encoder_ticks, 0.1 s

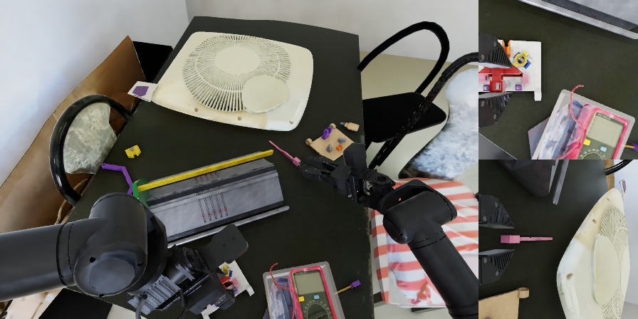R joints -10 -32 10 -103 -23 38 23, 595 -198 39, 72 48 -50, 56 -83 2, 29. L joints -113 57 -113 -139 122 58 31, 262 99 103, 11 -24 -96, -91 -41 0, 33. Camera 142 78 750, 57 -8 -82, -13 -99 0
1935,1687,2156,874,1792,2484,2309,29,764,2695,767,461,3432,2710,2396,33

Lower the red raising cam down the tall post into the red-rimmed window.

1935,1688,2156,875,1792,2484,2309,30,784,2692,759,462,3407,2700,2395,0
